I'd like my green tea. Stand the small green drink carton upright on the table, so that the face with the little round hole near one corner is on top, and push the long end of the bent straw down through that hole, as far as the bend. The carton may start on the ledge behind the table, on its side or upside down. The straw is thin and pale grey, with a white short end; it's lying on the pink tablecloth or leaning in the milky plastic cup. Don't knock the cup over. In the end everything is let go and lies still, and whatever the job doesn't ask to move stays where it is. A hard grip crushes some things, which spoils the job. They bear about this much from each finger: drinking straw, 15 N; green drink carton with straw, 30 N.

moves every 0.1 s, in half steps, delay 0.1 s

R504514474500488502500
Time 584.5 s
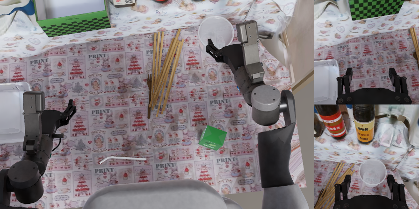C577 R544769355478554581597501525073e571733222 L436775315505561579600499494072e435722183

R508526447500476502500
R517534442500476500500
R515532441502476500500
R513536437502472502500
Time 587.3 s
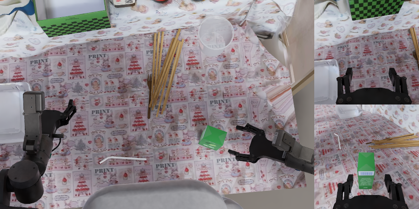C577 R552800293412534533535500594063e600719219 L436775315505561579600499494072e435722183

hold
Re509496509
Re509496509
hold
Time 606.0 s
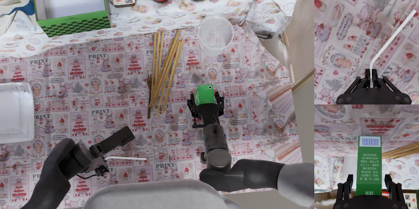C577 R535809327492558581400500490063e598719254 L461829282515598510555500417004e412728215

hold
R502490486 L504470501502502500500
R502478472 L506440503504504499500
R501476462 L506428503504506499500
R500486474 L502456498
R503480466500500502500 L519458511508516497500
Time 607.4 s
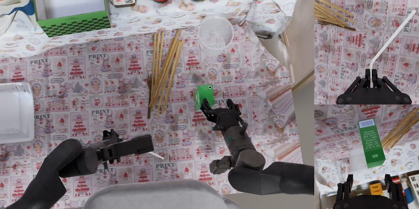C577 R542794319480566572404474496063e615702250 L477803293530590531517527405004e402722219

R526472528487506522500 L543472524524530499500
R526476528487506522500 L539472526526528502500
R526480528485506520500 L541474526528528502500
R526482528485506520500 L541474524528528502500
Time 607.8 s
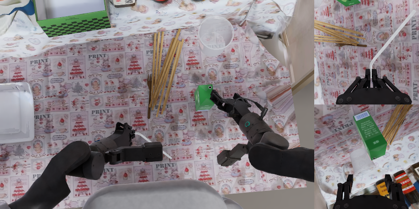C577 R546790323471569566409460503063e620694249 L484798298536585539500542409004e401722222

R528486528485506520500 L539474524528528504500
R532494529483508518500 L539476524530526504500
R532498529483508518500 L541476526530524504500
R531500527483506518500 L543476522527524506500
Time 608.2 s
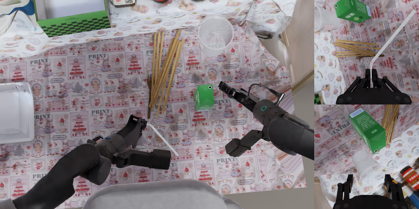C577 R550788327462573557417446515063e623688249 L493791305543575550480562424004e401722226

R534506527483508518500 L543472524529524506500
R532508527481508518500 L543472524531524507500
R532512527482508516500 L543476524531522507500
R530510529482508516500 L543476524531520509500
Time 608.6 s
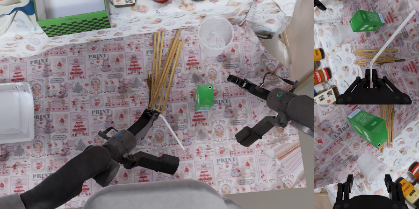C577 R555789330455575549425438525063e623687250 L500786309548567557467574441004e403722230

R531512525480508515500 L543474524531520509500
R531512527480510513500 L545474523531520509500
R531512527480510513500 L543476524531520511500
R521508519489506508500 L543474522533518511500
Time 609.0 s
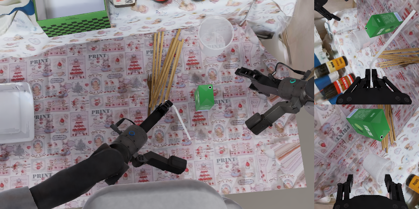C577 R560792334447576538436435541063e622689253 L510780316553554565454583468004e406724236

R514504512 L543472526533516511500
L543476522533516511500
L543474524535514511500
L543476524533512513500
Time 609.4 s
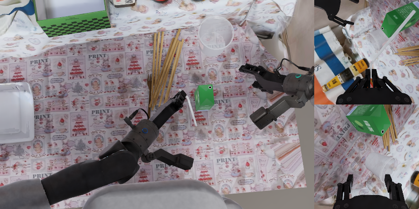C577 R562792336446576537438435544063e621690254 L518774321557542571445584495004e410725242

L543474524533512513500
L543474524534512513500
L541478524534510513500
L526488514521506509500
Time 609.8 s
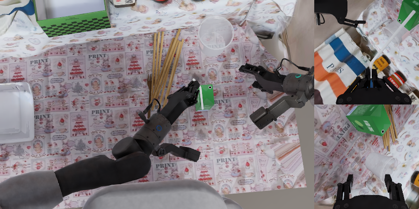C577 R562792336446576537438435544063e621690254 L527768327560529575438576519004e416726247

L523490511515504508500
L523486511519504509500
L525484512519504507500
L517494509513504506500
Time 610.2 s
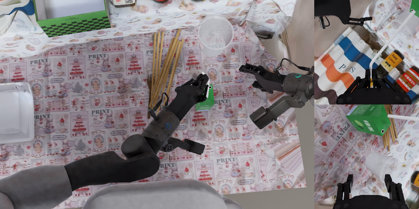C577 R562792336446576537438435544063e621690254 L531765330560522577435569532004e420727251

L515500506511504506500
L513504506511502506500
L514506504512502504500e518508499
L514506504510502503500
